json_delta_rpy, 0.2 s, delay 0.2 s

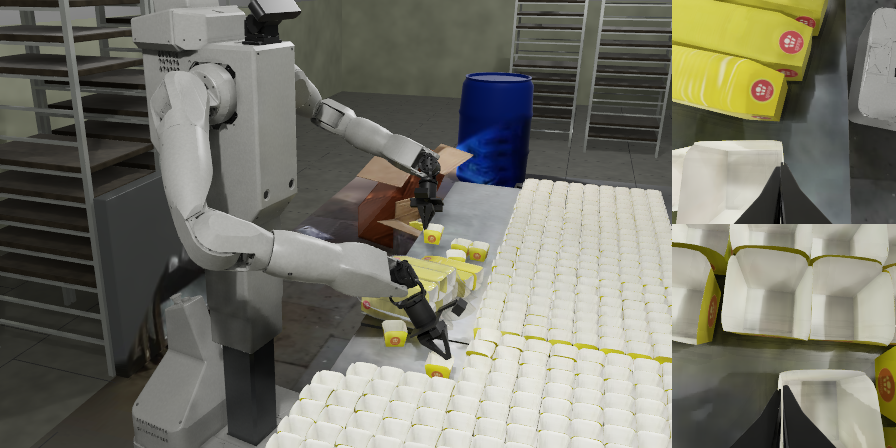R 697 -142 56, 58 5 -81, 19 -98 8, 1. L 391 439 129, 20 -54 -82, -97 -22 -9, 0. Base. Camera 1168 -1453 880, -47 81 -34, 86 51 0

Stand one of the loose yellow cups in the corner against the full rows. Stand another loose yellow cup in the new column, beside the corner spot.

{"right": {"position": {"x": 2.1, "y": -4.7, "z": -2.8}, "rotation": {"roll": -0.2, "pitch": 0.1, "yaw": -0.2}, "grip": 0.00}, "left": {"position": {"x": 9.3, "y": -25.3, "z": 13.8}, "rotation": {"roll": -0.2, "pitch": -0.7, "yaw": -0.7}}}
